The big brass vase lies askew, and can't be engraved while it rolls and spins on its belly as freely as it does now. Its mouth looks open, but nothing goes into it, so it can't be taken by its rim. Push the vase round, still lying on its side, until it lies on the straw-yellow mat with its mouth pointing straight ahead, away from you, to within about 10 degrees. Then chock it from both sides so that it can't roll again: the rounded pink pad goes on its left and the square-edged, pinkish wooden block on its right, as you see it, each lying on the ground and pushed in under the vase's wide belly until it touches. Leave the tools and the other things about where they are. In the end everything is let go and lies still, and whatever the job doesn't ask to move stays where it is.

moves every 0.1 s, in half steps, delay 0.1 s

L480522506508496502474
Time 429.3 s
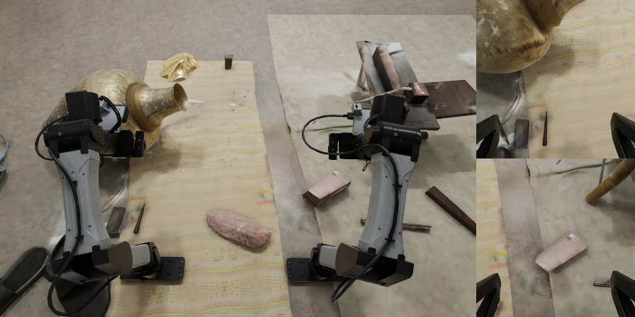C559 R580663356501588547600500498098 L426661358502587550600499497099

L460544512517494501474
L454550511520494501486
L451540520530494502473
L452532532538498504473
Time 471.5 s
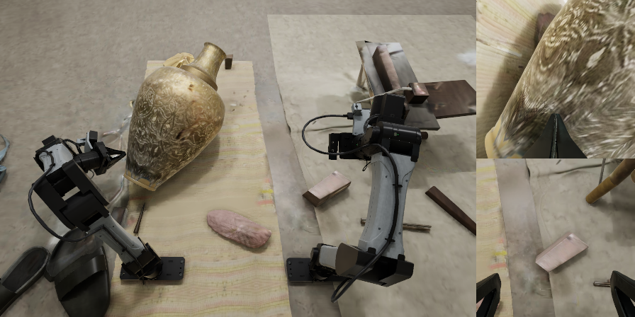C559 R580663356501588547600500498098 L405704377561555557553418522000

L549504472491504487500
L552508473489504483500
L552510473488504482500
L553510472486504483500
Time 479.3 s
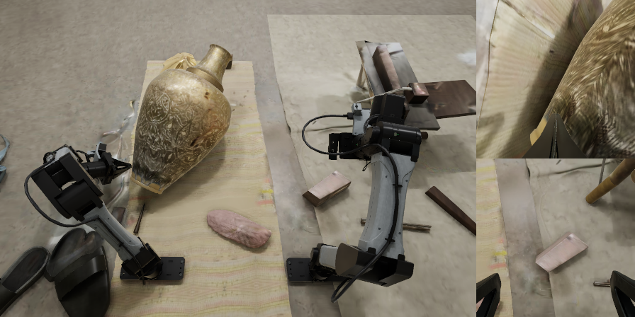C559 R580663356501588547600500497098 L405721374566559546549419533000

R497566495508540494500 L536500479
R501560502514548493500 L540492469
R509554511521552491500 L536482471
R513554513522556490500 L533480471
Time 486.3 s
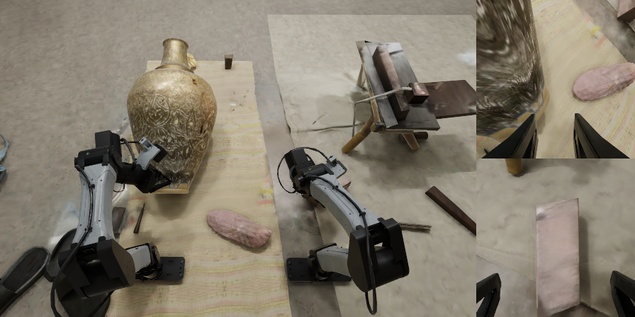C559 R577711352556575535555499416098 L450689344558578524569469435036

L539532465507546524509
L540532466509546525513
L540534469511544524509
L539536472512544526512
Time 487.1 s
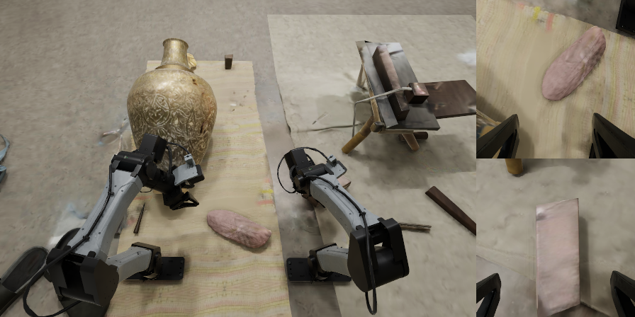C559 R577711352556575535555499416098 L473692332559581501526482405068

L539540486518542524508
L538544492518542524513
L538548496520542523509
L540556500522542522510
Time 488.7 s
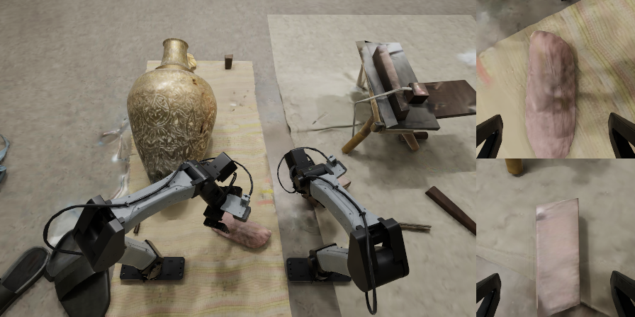C559 R577711352556575535555499416098 L501708320544587477458497409094

L495542515513508516500
L491542515511506517500
L489536517510504515500
L485530517512502514500
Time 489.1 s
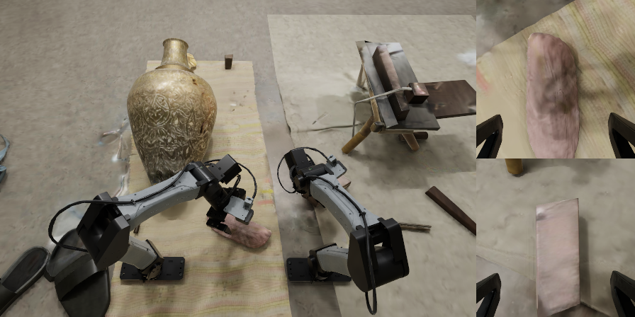C559 R577711352556575535555499416098 L503711320542588476454498411094

L485526517512500514500
L485526517512500514500
L485526517510500512500
L486524514510500512500
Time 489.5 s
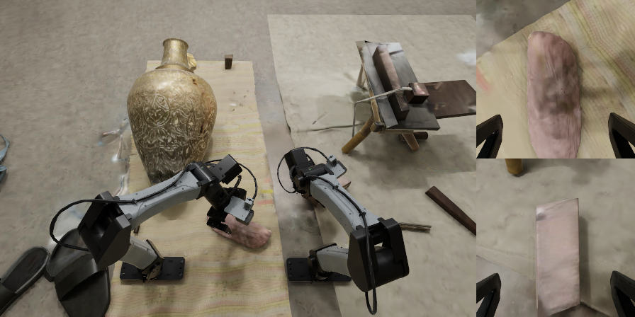C559 R577711352556575535555499416098 L503711320541588478454499411094

L486518512507498510500
L490512507504498507500
L495506503
L497502502
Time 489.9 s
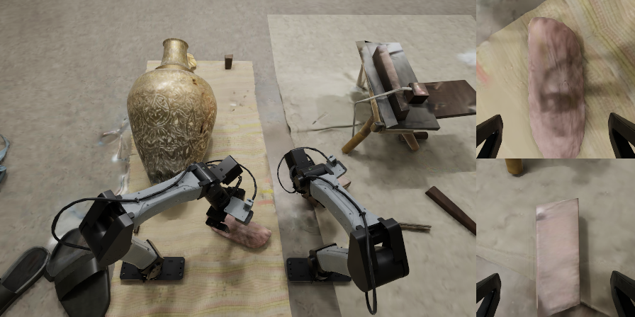C559 R577711352556575535555499416098 L502714322537591481454500411094

L500500500
hold
hold
R509520503 L513518491491500487500
R520540508 L525538483484502472500
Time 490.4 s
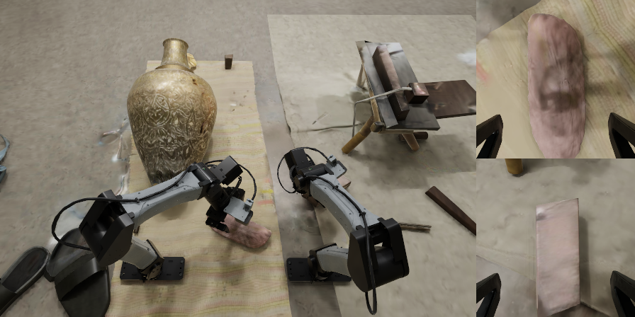C559 R577711352556575536555499416098 L501714322537591481454501411094

R522560507 L531552477481502467500
R518566505 L537550483483502463500
R507544510 L539522498491500468500
R500536512504496502500 L535514506497500473500
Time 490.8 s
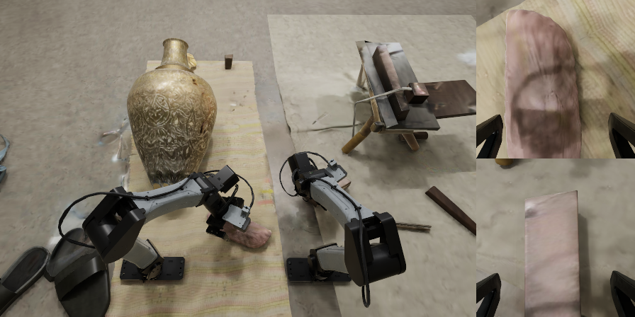C559 R580720352557575534554497416098 L502725317544585472453496412094

R499534510 L530512509500500481500
R499538503 L519520507498500487500
R502530499 L512516504498498489500
R501524502 L509512503499498491500
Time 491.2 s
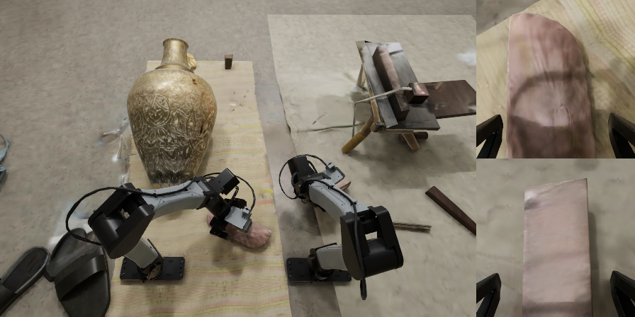C559 R580725353556575535555498417098 L505729318549583472452499412094

R501522502 L509508503499498491500
R503524498 L511510505497498492500
R504524495 L508512502496498493500
R502524496 L507512500496498493500
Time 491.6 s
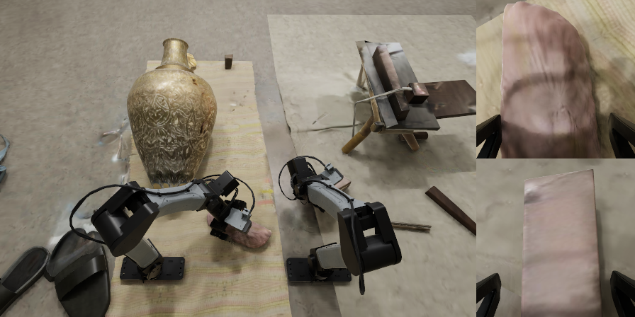C559 R579727354556575536555499417098 L505732318550582473452500412094

R502524496 L506510501497498495500
R502522496 L506506501497498495500
R502514496 L507502503497498495500
R502510496 L506498501497498495500
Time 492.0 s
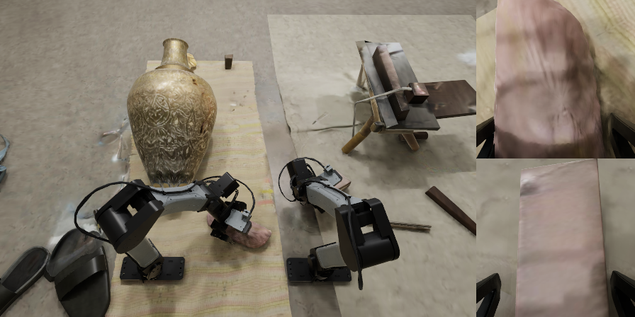C559 R579730354556575536555499417098 L505735318550582473452500412094

R504508495 L504496499497498495500
R503508493 L503496498495498496500
R504508492 L503496498495498496500
R503508493 L504494499
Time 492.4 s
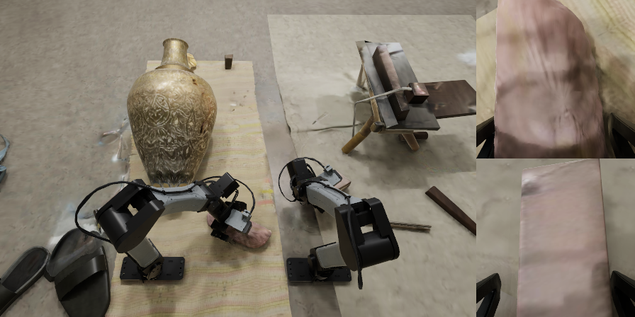C559 R579730354555575537555500417098 L506735318551582473452500412094

R502504496 L503496501
hold
hold
hold
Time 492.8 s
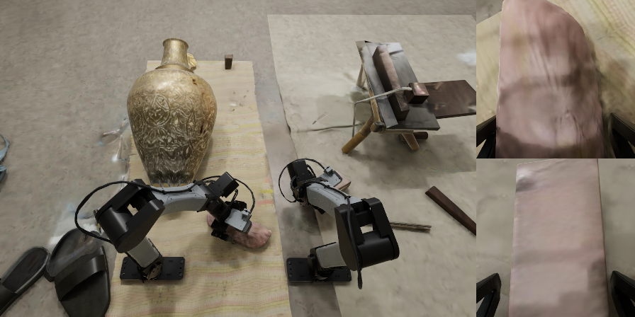C559 R580731353555575536555499417098 L506734318552581472453499412094

hold
R501500497500500500460 L500500500500500500465
R499500498500500500460 L500500500500500500465
R500500500500500500466 L500500500500500500480
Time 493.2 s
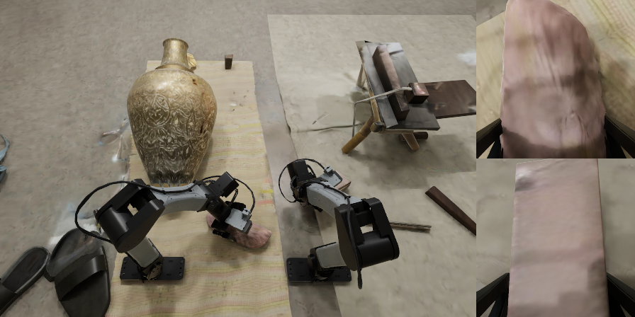C559 R580731353556575536555499417071 L506734318553580472453500412078

R500500500500500500480 L500500500500502500483
R500500500500500500480 L500500500500502500483
R500500500500500500480 L500500500500500500483
R500484500 L500484500
R500470500 L501468502
R500434500 L501434502
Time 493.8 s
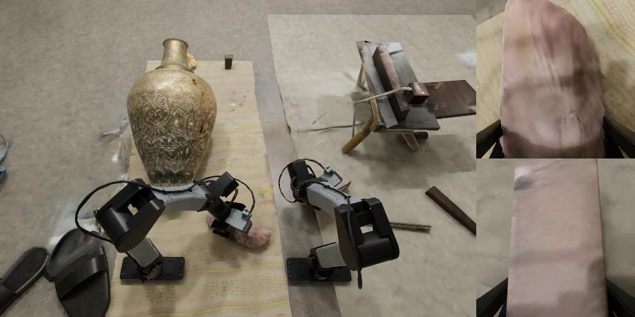C559 R580731353555575536555499417064 L506734318552580471453499412077

R499400503 L501402502
R501408509506502498490 L504410507505500497490
R505428516510502493490 L502440503505500497490
R508458509507502493490 L496476498
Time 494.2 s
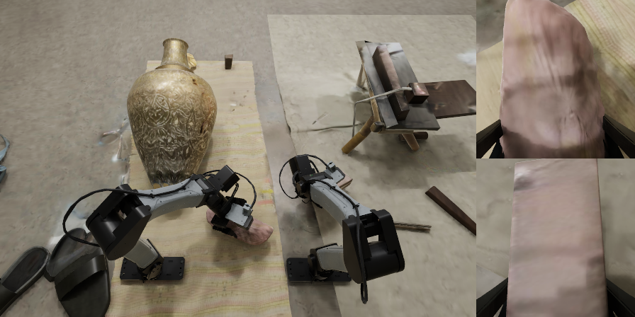C559 R579723352553578534556498417064 L507724319553580472453500412077

R509470506507502493490 L494488494
R507468514510502493490 L500488500
R507466517513502494490 L501486502
R506466520513502494490 L503486505
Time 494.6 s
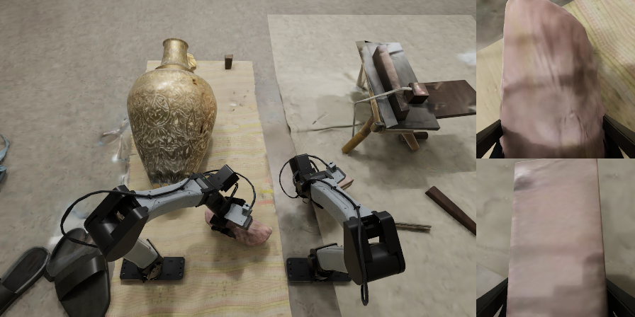C559 R579723351553578532556496417064 L506723318551581471453498412077

R508468519513502494490 L503486505505502497490
R507476514510502493490 L504488507
R507486507506502494490 L503492505
R505494504 L503496505
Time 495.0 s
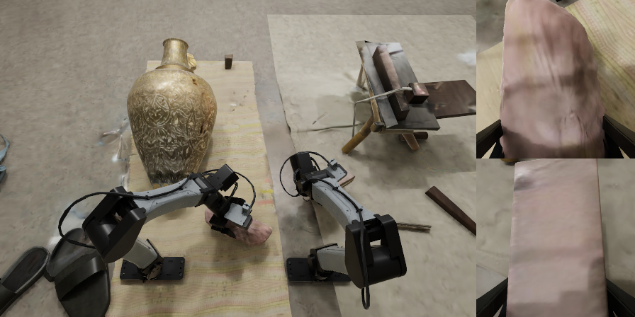C559 R579719353554576535556499417064 L506722318552580471453499412077

R502498503
hold
L497506499
L499506498
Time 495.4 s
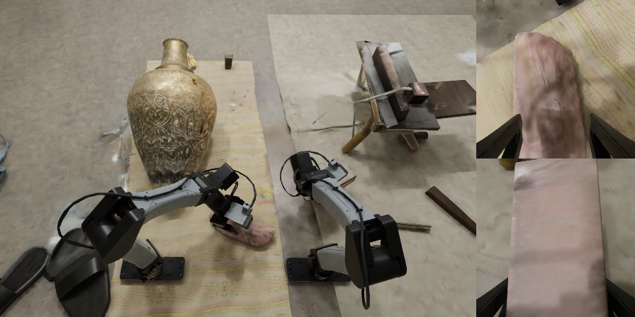C559 R580718353556575535555498417064 L507721318553580472453500412060

R500500500 L500500500
hold
hold
hold
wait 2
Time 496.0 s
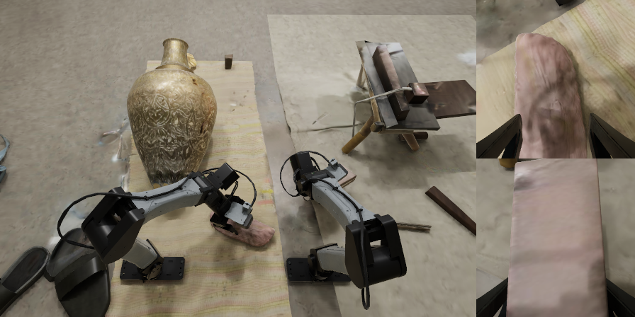C559 R580718353556575536555498417064 L507721319553580472452501412060

hold
hold
hold
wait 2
L500502500499500498539
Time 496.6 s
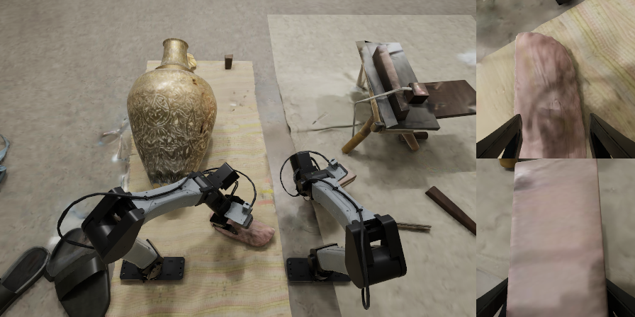C559 R580718353556575536555499417064 L507721319553580472453500412060

L500502500499500498539
L500502500500500500521
hold
hold
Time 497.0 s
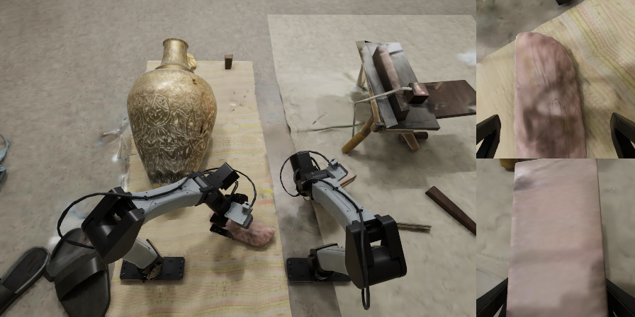C559 R580718353556575536555499417064 L507721319553580472453500412098

hold
L506500501506498513500
L509500503513496527500
L512508507518494534500
L507518507516492535500
L493544507510490529500
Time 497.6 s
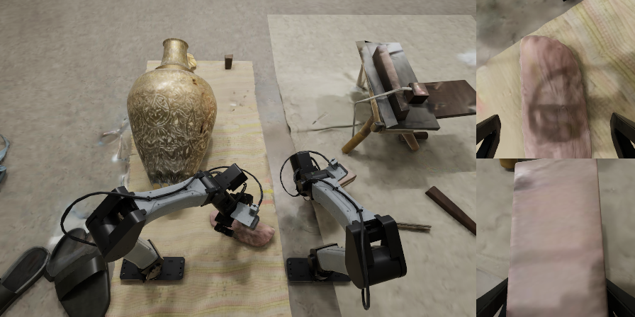C559 R580718353556575536555499417064 L510720319546586477452503412098

L486556504506492520500
L488548503503494512500
L490546499502496506500
L496540498
